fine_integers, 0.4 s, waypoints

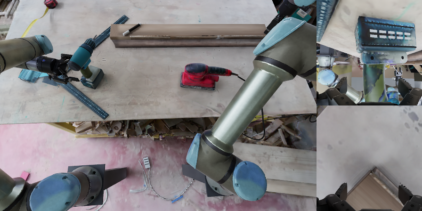R 746 -695 109, 0 0 -100, -66 75 0, 87. L 508 332 112, -14 -97 -21, 99 -14 0, 87. Camera 70 -2 758, 35 -4 -94, -6 -100 2
74552,-69453,10891,-11086,29377,1,8748,50820,33192,11182,14754,12826,-12005,8712

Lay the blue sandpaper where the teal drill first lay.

74536,-69465,10904,-11084,29380,2,8746,51304,36183,12046,14726,12814,-12035,8748
